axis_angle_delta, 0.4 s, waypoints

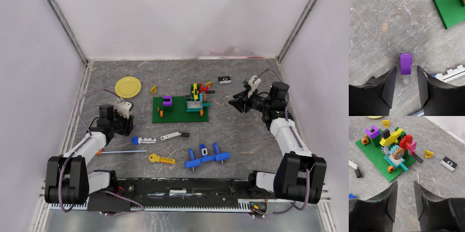R 346 -222 189, 62 73 -29, 76 -65 0, 31. L 285 261 49, 64 -29 -71, -42 -91 0, 38. Camera -160 0 962, 48 4 -88, 2 -100 -3

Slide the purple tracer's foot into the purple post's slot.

right position: 0.0 0.0 0.0; rotation: 0.08 0.56 -0.83 0.3; gripper: 3.1
left position: 0.8 -0.3 -1.5; rotation: 0.10 -0.73 -0.68 1.3; gripper: 3.9
